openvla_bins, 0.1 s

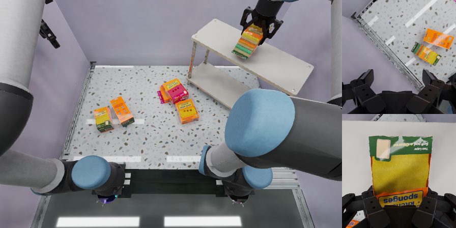R 324 -304 653, 0 46 89, 76 58 -30, 63. L -478 -291 651, 1 47 88, 75 58 -32, 85. Camera 852, 0 -48 -88

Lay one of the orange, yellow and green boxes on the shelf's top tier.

142 133 133 128 128 129 191 128 128 128 128 128 128 255
